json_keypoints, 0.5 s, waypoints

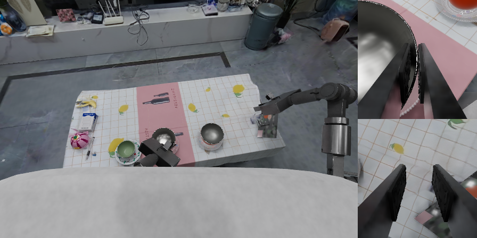R 560 -405 165, 38 32 -87, 54 -84 -7, 27. L 382 32 85, 59 -40 -70, -61 -79 -6, 6. Base. Camera 64 -1 883, 51 0 -86, 1 -100 0
{"right": {"points": [513.8, -443.6, 269.3, 547.1, -385.4, 167.0, 572.5, -425.3, 163.6]}, "left": {"points": [311.2, 79.6, 169.3, 374.1, 21.6, 84.1, 390.1, 42.4, 85.8]}, "base": [0.0, 0.0, 0.000]}

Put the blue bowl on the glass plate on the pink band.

{"right": {"points": [513.9, -443.8, 269.6, 547.4, -385.7, 167.2, 572.8, -425.8, 163.8]}, "left": {"points": [309.9, 81.8, 145.7, 375.0, 26.9, 60.5, 387.1, 42.8, 61.9]}}
